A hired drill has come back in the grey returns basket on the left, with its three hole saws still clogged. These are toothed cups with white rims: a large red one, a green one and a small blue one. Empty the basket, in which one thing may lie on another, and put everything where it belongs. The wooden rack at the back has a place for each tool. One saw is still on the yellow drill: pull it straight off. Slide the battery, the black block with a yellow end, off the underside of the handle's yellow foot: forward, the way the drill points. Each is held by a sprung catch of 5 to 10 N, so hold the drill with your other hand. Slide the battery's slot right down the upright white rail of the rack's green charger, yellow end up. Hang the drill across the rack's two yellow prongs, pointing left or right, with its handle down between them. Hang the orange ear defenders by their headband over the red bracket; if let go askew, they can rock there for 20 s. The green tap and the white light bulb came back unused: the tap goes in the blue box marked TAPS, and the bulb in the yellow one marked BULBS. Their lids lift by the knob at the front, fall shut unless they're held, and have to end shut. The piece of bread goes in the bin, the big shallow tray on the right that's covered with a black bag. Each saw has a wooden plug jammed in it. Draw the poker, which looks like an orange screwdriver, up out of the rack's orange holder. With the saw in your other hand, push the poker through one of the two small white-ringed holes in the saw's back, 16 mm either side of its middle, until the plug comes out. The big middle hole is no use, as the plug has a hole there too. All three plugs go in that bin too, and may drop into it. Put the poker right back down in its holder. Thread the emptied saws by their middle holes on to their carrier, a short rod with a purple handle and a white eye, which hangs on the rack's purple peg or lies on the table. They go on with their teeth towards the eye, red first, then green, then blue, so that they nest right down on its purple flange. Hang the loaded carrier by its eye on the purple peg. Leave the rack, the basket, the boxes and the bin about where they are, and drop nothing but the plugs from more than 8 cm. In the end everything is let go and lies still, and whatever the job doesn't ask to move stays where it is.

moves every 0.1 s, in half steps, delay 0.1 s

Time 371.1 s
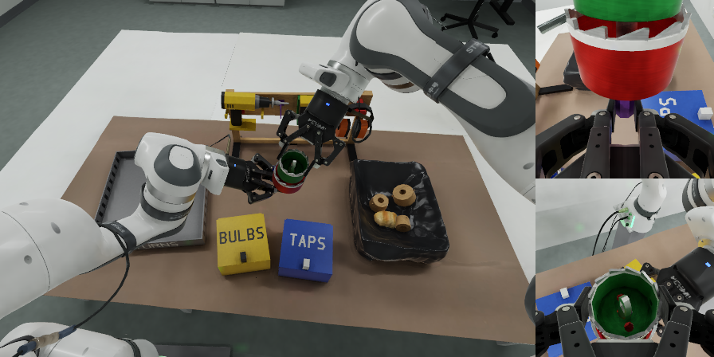C554 R511621343452573452417479551066e600584271 L509649351588548505496518402022e407577246

R501536513508500500490
R502528511507500499490
R502524511507500499490
R502522511507500499490
R502522511507500499522
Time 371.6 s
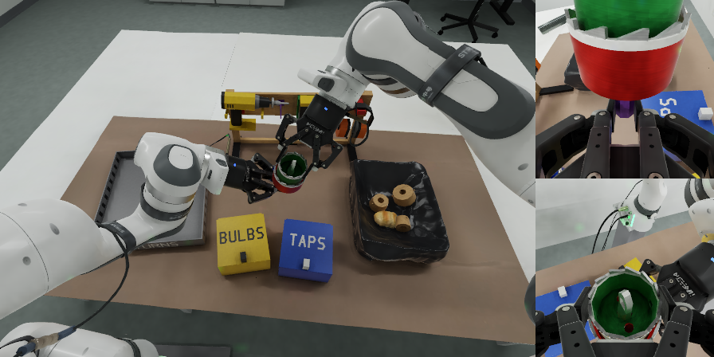C554 R511623343452573452417479551066e600584271 L509649351588548505496519402022e407577245

R502522511507500499522
R504522510507500499522
R505516509506500497518
R505510506506500497506
R508506503504500496500
